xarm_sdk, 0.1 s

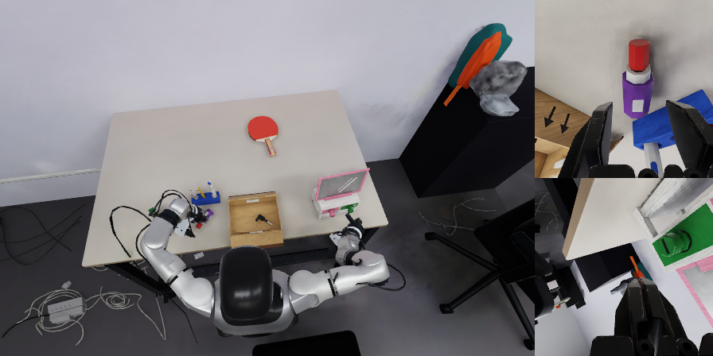R 275 -389 87, 71 -50 -50, 70 57 44, 0. L 336 202 58, 24 -17 -96, 59 81 1, 43. Camera -134 -40 1051, 54 -2 -84, -5 -100 -1
right.set_servo_cartesian([274.8, -388.9, 87.4, 138.5, 48.6, 95.5])
right.set_gripper_position(0)
left.set_servo_cartesian([336.4, 201.5, 57.6, 179.6, 17.1, 143.8])
left.set_gripper_position(432)

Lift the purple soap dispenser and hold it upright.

right.set_servo_cartesian([275.0, -388.6, 87.6, 138.5, 48.6, 95.5])
left.set_servo_cartesian([341.9, 198.4, 39.2, 179.7, 17.1, 144.1])
left.set_gripper_position(436)
